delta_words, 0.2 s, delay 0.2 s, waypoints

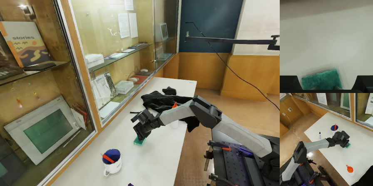R -36 683 670, -54 72 43, 62 -1 79, 32. Camera 707, -3 46 89, 100 7 0

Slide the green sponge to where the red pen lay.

R left 9 up 35 away 5 tipaway 1 tipleft 3 close 1
